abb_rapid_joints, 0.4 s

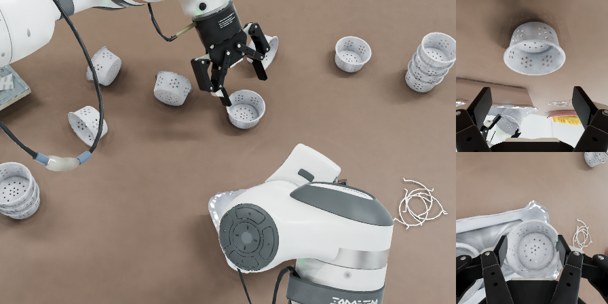R joints 9 -19 39 -152 -42 134 67, 363 -177 91, 52 -37 -77, 8 -88 47, 68. L joints -9 57 -44 -59 -2 99 -79, 560 -66 78, -46 -44 -77, 70 -71 -1, 88. Camera 2 -2 867, 48 -4 -88, 4 -100 7
T_ROB_R: MoveAbsJ [9.5,-18.6,39.2,-152.0,-41.6,134.0,67.4], vmax, fine, tool0;
T_ROB_R: g_MoveTo 67.5;
T_ROB_L: MoveAbsJ [-9.0,57.2,-44.1,-59.2,-2.4,99.3,-79.3], vmax, fine, tool0;
T_ROB_L: g_MoveTo 87.6;

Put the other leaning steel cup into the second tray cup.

T_ROB_R: MoveAbsJ [6.6,-19.1,42.7,-155.0,-47.5,139.3,79.5], vmax, fine, tool0;
T_ROB_R: g_MoveTo 27.1;
T_ROB_L: MoveAbsJ [-9.4,58.2,-43.6,-60.1,-2.2,101.3,-78.6], vmax, fine, tool0;
